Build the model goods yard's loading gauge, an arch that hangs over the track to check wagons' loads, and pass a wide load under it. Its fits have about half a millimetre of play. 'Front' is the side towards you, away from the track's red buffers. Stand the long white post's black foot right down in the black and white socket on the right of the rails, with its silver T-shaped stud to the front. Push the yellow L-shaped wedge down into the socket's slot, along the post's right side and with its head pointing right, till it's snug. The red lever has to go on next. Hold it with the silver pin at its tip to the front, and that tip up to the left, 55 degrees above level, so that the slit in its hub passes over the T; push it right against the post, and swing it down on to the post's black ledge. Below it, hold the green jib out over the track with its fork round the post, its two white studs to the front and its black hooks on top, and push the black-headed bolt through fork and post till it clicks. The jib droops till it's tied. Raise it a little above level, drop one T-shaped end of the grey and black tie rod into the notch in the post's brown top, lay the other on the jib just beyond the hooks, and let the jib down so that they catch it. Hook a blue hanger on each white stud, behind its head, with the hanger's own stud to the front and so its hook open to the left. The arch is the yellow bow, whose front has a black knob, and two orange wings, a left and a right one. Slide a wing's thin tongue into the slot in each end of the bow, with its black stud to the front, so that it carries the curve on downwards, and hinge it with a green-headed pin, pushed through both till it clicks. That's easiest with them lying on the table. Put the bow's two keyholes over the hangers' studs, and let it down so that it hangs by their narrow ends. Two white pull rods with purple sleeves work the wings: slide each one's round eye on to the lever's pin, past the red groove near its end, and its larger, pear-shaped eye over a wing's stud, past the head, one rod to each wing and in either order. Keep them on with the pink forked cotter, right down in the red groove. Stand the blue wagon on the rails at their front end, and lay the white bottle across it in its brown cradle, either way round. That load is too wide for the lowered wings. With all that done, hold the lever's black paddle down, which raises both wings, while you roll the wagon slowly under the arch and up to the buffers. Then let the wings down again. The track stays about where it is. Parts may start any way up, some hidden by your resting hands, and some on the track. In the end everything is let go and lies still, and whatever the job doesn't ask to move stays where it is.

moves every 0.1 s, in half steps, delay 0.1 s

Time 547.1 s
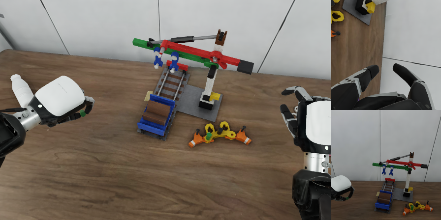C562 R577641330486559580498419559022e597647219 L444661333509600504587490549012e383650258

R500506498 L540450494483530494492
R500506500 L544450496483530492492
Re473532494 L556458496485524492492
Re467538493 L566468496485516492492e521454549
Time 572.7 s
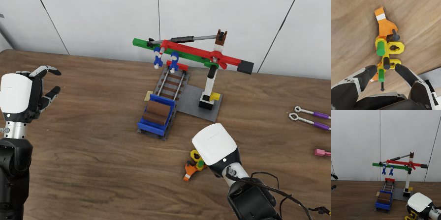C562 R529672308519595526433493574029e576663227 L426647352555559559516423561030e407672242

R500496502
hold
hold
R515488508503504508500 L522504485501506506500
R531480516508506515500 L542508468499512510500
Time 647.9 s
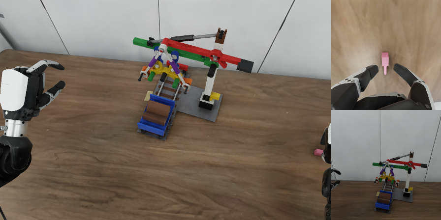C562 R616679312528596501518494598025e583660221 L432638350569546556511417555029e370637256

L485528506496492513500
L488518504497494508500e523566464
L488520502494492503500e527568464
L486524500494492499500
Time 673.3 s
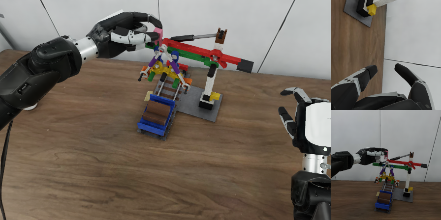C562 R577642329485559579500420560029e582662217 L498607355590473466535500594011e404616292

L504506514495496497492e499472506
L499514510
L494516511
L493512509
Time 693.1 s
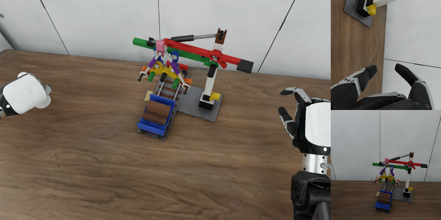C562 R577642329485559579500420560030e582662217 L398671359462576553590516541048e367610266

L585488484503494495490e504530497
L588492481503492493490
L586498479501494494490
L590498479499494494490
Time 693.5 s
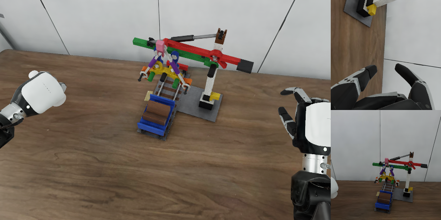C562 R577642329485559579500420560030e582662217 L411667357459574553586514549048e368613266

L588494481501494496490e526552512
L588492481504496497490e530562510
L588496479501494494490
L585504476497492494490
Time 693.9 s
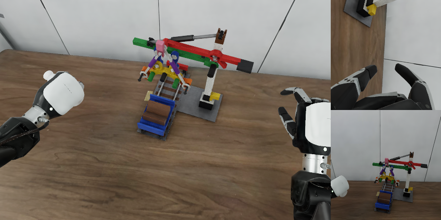C562 R577642329485559579500420560030e582662217 L425664355455572553583511555048e373621269

L588500479499494494490e550558521
L590494481501494496490e557568518
L590496481501492494490
L586502477499494494490
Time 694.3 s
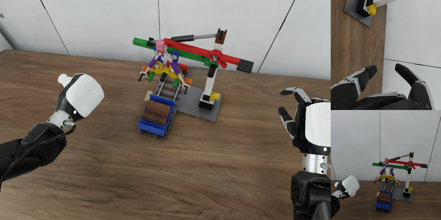C562 R577642329485559579500420560030e582662217 L439662352452572550578509561048e382630273

L588500479501494496490
L588494481502494498490e585566512
L590492481501494496490e588570505
L590494479501494492490
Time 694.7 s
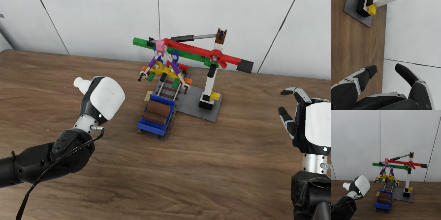C562 R577642329485559579500420560030e582662217 L454659349449571549573506568048e397640278

L588502477499492496490
L584498480500494498490e599550500
L588496481500494500490e606552491
L586498481500490498490
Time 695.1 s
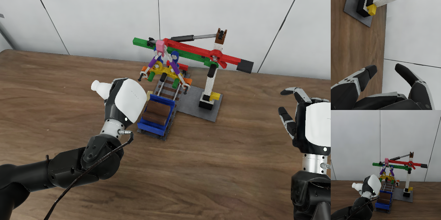C562 R577642329485559579500420560030e582662217 L466658346447570547570504572048e412648279

L576508481498492498490
L578502481500494498490e602534477
L574496483502492500490e606540464
L572506481497494496490
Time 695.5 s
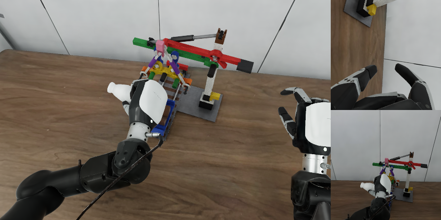C562 R577642329485559579500420560030e582662217 L479656344444569545564502577048e430654276

L552514484494496499490
L539512488e556520470
L533512491500496500490e551524464
L533520489
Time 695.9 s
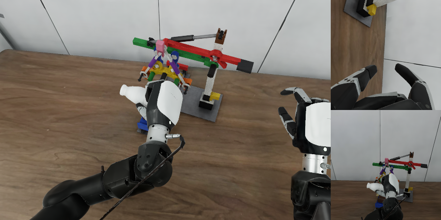C562 R577642329485559579500420560030e582662217 L487656342442569543561501580048e443658272

L529520490
L523512493e538516468
L518512495500500498490e535520463
L515526492495500497490
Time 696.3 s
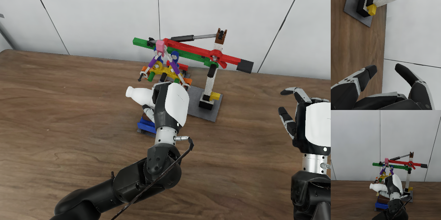C562 R577642329485559579500420560030e582662217 L492657341443570543560499580048e449660267

L509530493
L507522495
L507512495e514508482
L508506497e514506484
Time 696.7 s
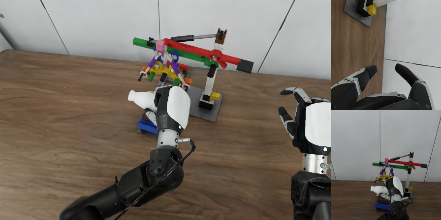C562 R577642329485559579500420560030e582662217 L492660341442570542559500581048e451662264

L507508495
L505506495
L506504497
L506504497
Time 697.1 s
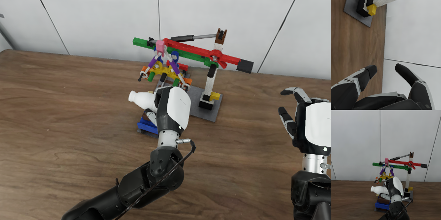C562 R577642329485559579500420560030e582662217 L492661341443571542559501581048e452663262

L504502497
hold
hold
hold
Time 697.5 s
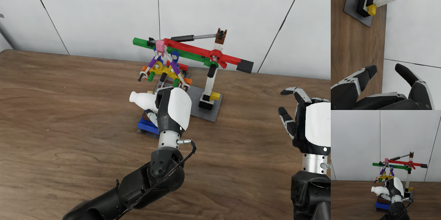C562 R577642329485559579500420560030e582662217 L493661340443571542560501580048e452663262

hold
L502504500496500499490
L502508500490500499490
L502512500488500498490
L502514502488500498490
L502514502486500498490
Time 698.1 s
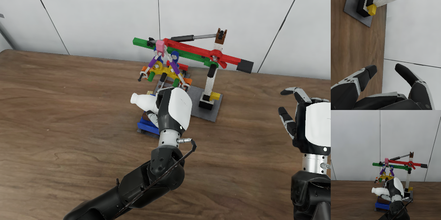C562 R577642329485559579500420560030e582662217 L493664340443573538560505580048e453663262

L500514500486500498490e513500494
L500508502492500497490e513500492
L502510500493500497490
L502514498
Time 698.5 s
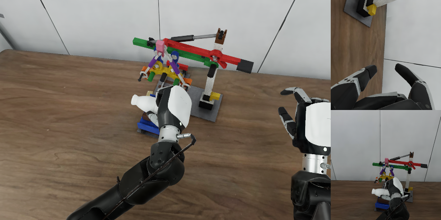C562 R577642329485559579500420560030e582662217 L493666340444576532560511579048e455662262

L500514498
L500512500
L500510500
L500510500
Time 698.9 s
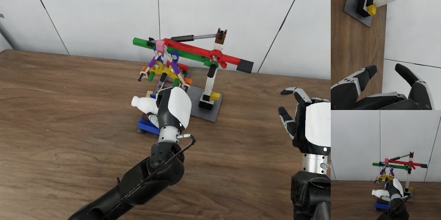C562 R577642329485559579500420560030e582662217 L493668340444576532561512579048e455663261

L500510500
L498510500
L498506500
L498504500
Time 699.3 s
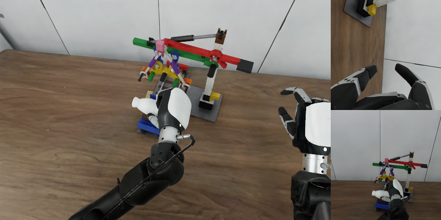C562 R577642329485559579500420560030e582662217 L493669340444577532561512579048e455663261

hold
hold
hold
hold
hold
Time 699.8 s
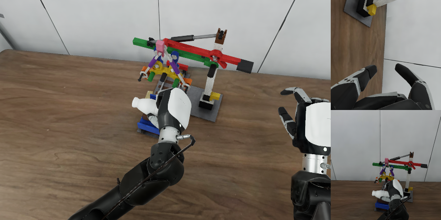C562 R577642329485559579500420560030e582662218 L493669340444577531561511579048e455663261

hold
R482488517494492499500 L500500498500500500527
R467478535488486498500 L498498498500500500527
R454458547487480494469 L500496500500500498520
R450446548489478492469e509466574 L500492502500500498506
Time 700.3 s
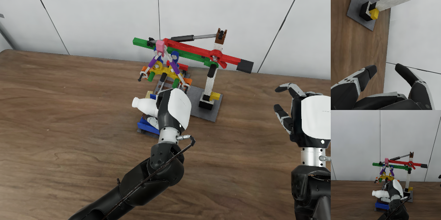C562 R572641334479566573495425566007e583659223 L493669340444577531560512579063e455663260

R457450541491480493500e501472564 L500494502
R457446537489482494500 L504488499
R453444537484480490500 L506484497
R458446530488482490500 L508484497
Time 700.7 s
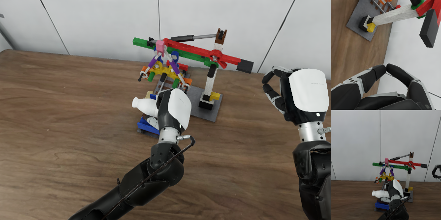C562 R563634342473575561482434573000e585652235 L493669340444577531561512579064e455663260

R461438526490482487500 L513476494502500498500
R456438520486480484500 L521466491
R466448515490484485500 L519470493
R471436510491484483500 L521468493
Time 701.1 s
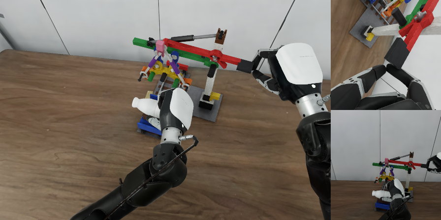C562 R557626346474583550469444577000e588641246 L496666339445578531561511579064e457662261

R460426504487480478500e507422560 L519468491
R464432501489482477500 L510454497510508499500
R462432500496482484500 L498442502516514498500
R474456500503488492500 L480434505520520499460
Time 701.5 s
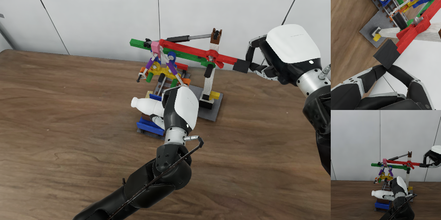C562 R552622346480591536456459580000e589632253 L497661337446577534563509577064e457661262

R484478502505494495500 L473432506522526501460
R490484501506496499500 L471444506524528501460
R490482501506496501500 L469462507524528501476
R490482501506496501500 L470488502523530503500e389502518
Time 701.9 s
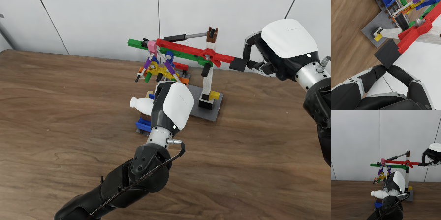C562 R550620346482592534452461579000e589629255 L494648339456569557577496563000e443663265

R490480501506496501500 L470504500521530505500e381496517
R490480501506498501500 L469510496521530507500
R490480501506498501500 L472512490519530507500
R490482501506498501500 L475518477517530508500
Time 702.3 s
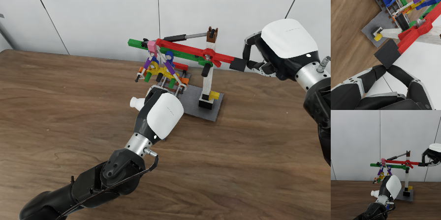C562 R550620346482592535452461579000e589629255 L492648338467560573588491546000e425663266

R492484499 L476520471515532508500
R494486499 L477522465513532508500e404486482
R498490500 L476524461513532508500
R500496502 L478542459511534508500
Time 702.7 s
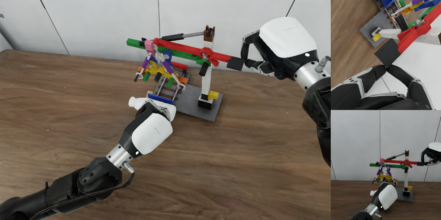C562 R549617346482591537451459577000e589628255 L489652331486549586597492521000e407662262

R502506500 L478558461509532509500
R500514498 L475574469508526511500
R506518499 L476574477505520509500
R508518499 L479564483501516508500
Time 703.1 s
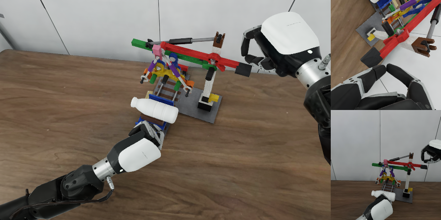C562 R548615346480590539451456575000e589628255 L488661325502543590600494501000e396660257

R506514499 L484548488501512508500
R506510499 L489536495503510506500e497512476
R504508499 L496528499504510501500e504518475
R502504500 L496528501500506500500
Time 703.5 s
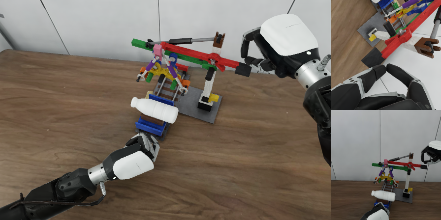C562 R548617346481590538451458576000e589628255 L486670322509542590600499491000e393660254

L498522500500506502500
L500512502502506500500
L502504502e512514484
L503502508e516518486
